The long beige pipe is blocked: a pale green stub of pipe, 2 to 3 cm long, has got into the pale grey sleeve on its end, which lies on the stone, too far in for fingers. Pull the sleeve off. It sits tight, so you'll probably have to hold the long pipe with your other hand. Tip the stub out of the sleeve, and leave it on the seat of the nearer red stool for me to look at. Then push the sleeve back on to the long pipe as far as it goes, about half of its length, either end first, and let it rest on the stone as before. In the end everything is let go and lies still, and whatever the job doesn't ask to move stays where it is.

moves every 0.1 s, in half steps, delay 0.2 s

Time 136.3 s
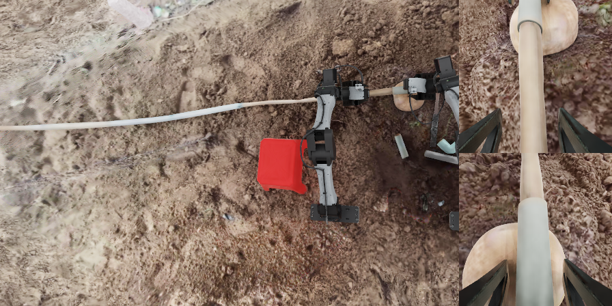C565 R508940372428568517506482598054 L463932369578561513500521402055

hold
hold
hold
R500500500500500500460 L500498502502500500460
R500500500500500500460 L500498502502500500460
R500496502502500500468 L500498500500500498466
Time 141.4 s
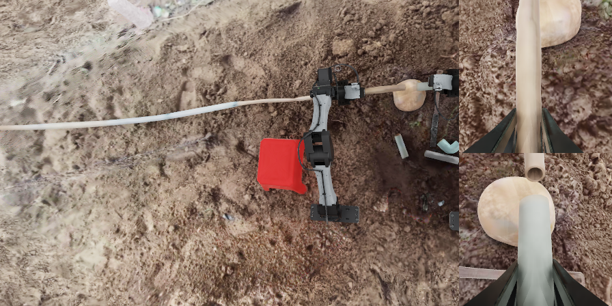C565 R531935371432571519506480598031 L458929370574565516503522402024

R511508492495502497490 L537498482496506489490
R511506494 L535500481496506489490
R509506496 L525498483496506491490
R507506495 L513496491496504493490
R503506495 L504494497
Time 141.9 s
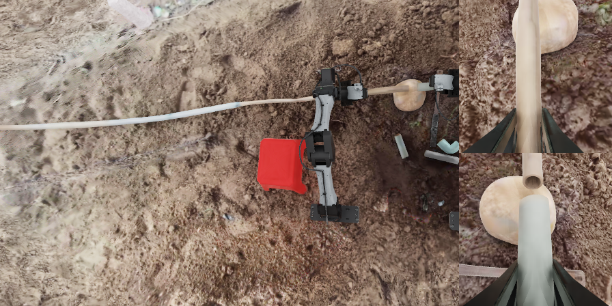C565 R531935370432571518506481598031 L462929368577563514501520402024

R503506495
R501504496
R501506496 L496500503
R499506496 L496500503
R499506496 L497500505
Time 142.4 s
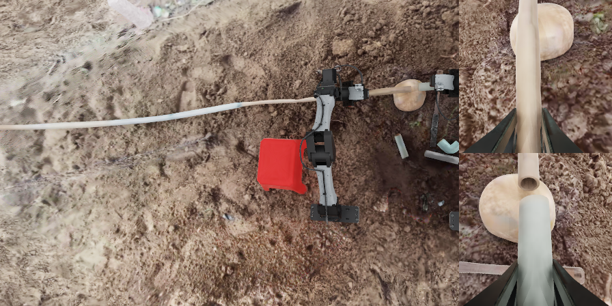C565 R532935371433572519507481598031 L463929368578561513501520402024

R499504496 L497500505
R500504498 L497500505
L497500505
L497500505
L496502503
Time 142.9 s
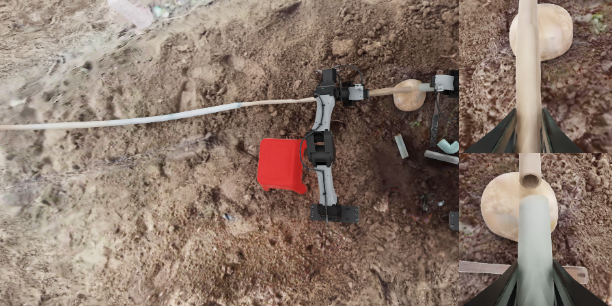C565 R532935370433572518507482598031 L463928368578561512500519402024

L496504503
L496506501
L496506501
L496514503
L499522504
L499528506
L499536506
L498540502
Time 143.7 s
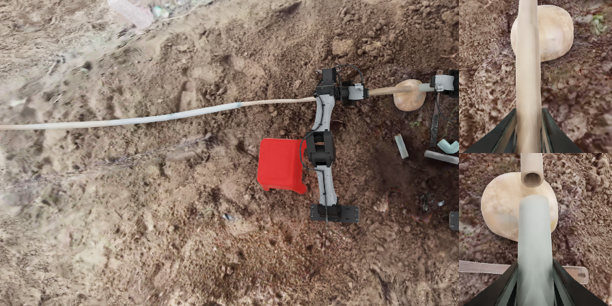C565 R532935370433572518507482598031 L463928369579560513501521402024

L498542502
L498536500496500503531
L498530498496500503531
L496528499496498503524
L491536498493496507500
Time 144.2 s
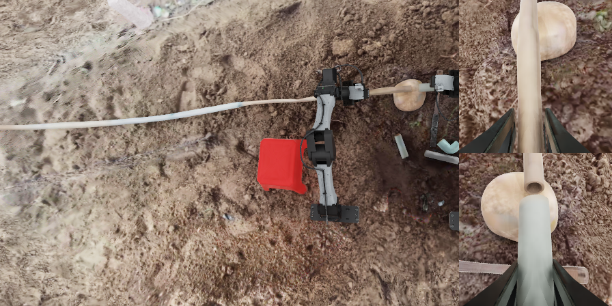C565 R532935370433572518507482598031 L464929369580558513499523403052

L491540496492494510500
L489542496490494510500
L489542494488492511500
L488540492488494511500
L490534492489494508500
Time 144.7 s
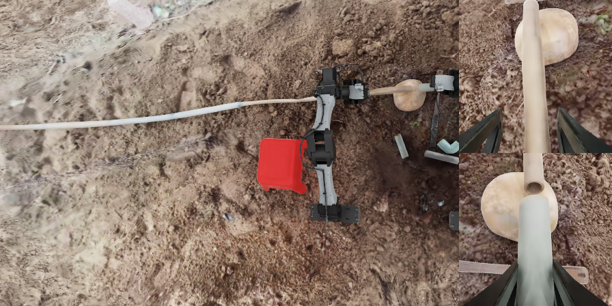C565 R532935370433572518507482598031 L464929370581558514499525403054

L495526493493496505500
L497516495494498501500
L499506496
hold
hold
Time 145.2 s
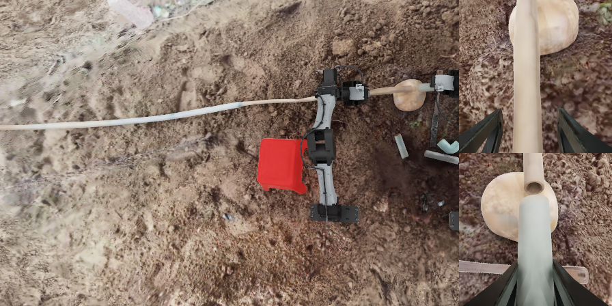C565 R532935370433572518507482598031 L463934369578561513500520402054

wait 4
R495486497 L501480496502500498509
R493472493 L501464494501500496509
R476446491501498504490 L508432488502502491500
R459422488503498505490 L514398489505502487500
R441410491507498505490 L537366491510504478500
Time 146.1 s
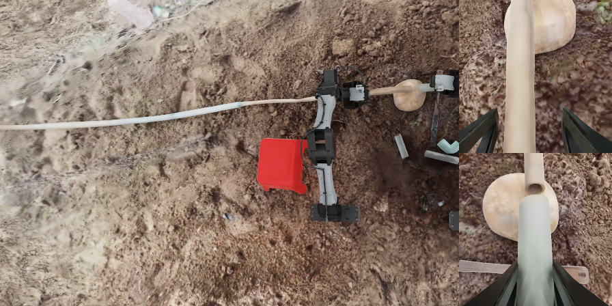C565 R532935369433572516507484599031 L463935367578562510500516401062

R419408492507496507490 L558344494514506471500
R417426492505496507490 L588358492513508463500
R429448490501498506490 L609378492510510459500
R449466492 L620406490505508464500
R463472497 L623424483498506468500
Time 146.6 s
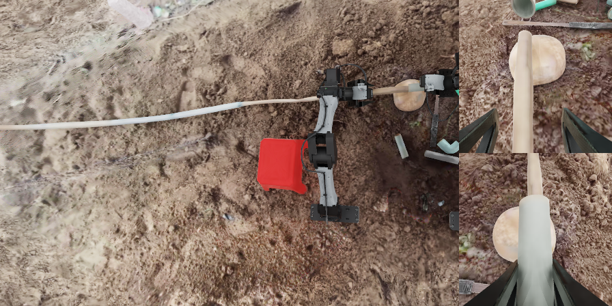C565 R520923367431571516505482598031 L474919366587549509499520402062

R476472501 L609436482495504476500
R484472501507500503490 L595442485493502483500
R488474502507500503490 L570448492496498489500
R488474500506500501490 L554454495498498492500
R487476498 L538462496497496495500
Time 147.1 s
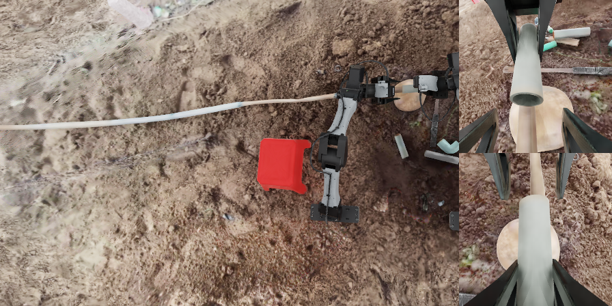C565 R517923367431570515506484599031 L496915364593537505497520402062

R488474500 L527466501
R489480498 L517470503
R493490497 L511472504
L507472505506498499500
R500506498 L503474505508498500500
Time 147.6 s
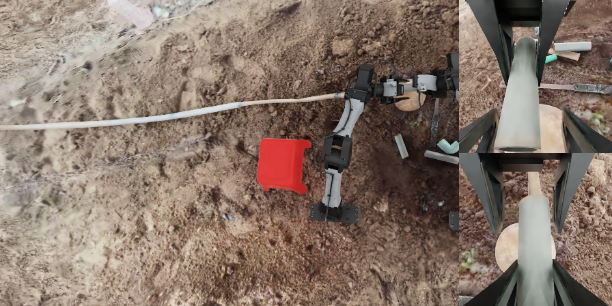C565 R515919367430569517506481598031 L502913363594535504499516401062

R502508498 L503474505508498500500
R502508498 L501474506508498500500
R502508498 L503474505508498500500
R502508498 L503474505508500498500
R502508498 L501474504508500498500
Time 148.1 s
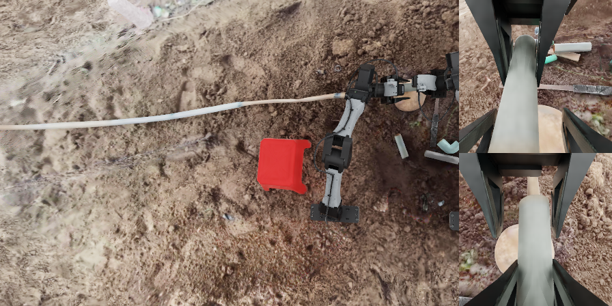C565 R515919367430569517506481598031 L502914363593536505499516401062

R502508498 L501474504506500499500
R502508498 L501476504506500499500
R502506498 L501480504
R500504500 L501488504
L501494504
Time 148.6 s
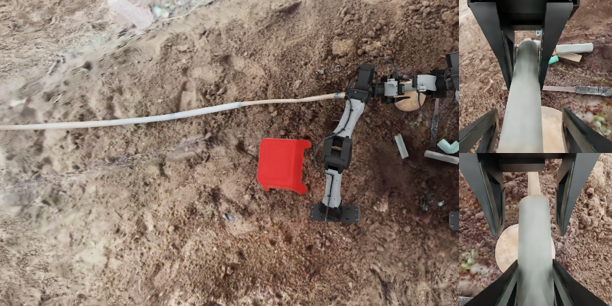C565 R515919367430570517506482598031 L502911363593535506499518402062

L501494504
hold
hold
hold
hold
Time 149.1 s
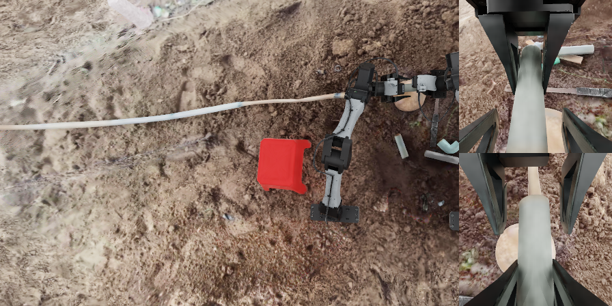C565 R515919367430570517506482598031 L503910364593535506499519402062

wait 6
L500504500500500500460
L500502500500500500460
L500504498500500500460
L500504500500500500470
L500504498500500500470
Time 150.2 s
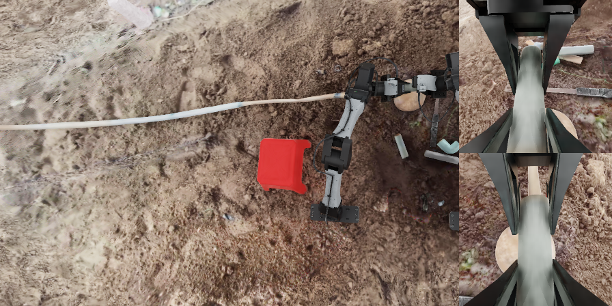C565 R515919367430570517506482598031 L503910364593535506499519402031

L500502498500500500470
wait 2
R500502500500500500536
R500502500500500500536
R500502500500500500528 L500504498
L499504496
L499504496
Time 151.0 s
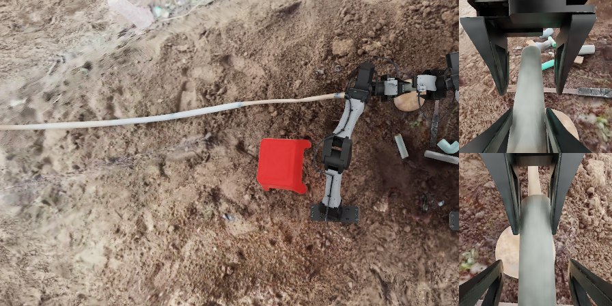C565 R515919367430570517506482598065 L503910364593535506499519402031

hold
L478498500
L455496501
L414490501500498498490
L380480502504494497490
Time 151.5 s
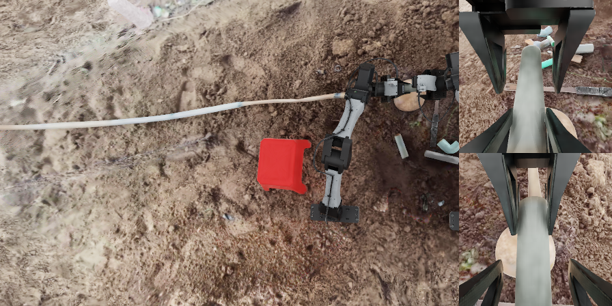C565 R515919367430570517506481598065 L502912362593536505498518402031

L347462502507488495490
L336450496511486492490
L339442481511480492490
L343440472510474490490
L351436459506464491490
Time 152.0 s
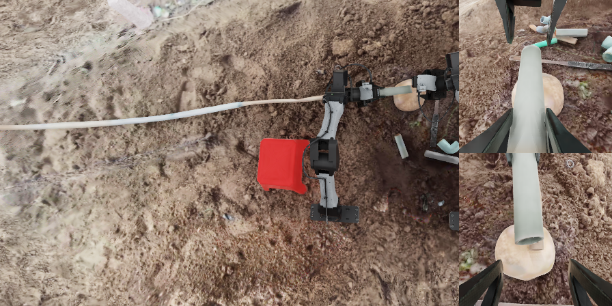C565 R515919367430570517506481598066 L473909361591538515509516402031

L354432452504456491490
L363426440498446490490
L372426434491438487490
L386434429485432487490
L392446428479428486490
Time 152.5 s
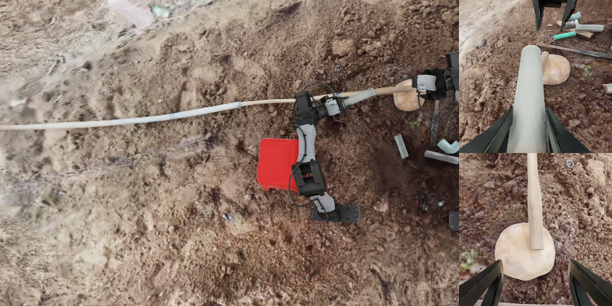C565 R515919367430570517506481598066 L443895350582533546540524411031

L397460425474424485490
L397470425476422484490
L399478422476422484490
L400484420476422484490
L401490416474422485490
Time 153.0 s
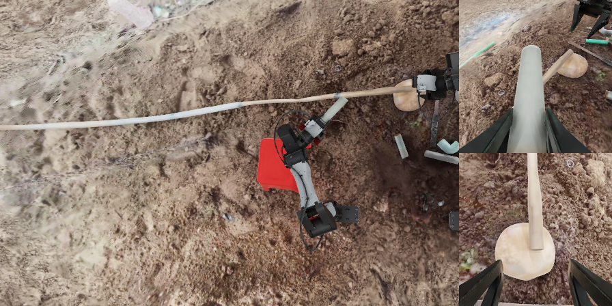C565 R515919367430570517506481598066 L424883331555533577576517438031

L403492413476422484490
L403496411478422484490
L406498407478422482490
L407502404478424480490
L409498404480426482490
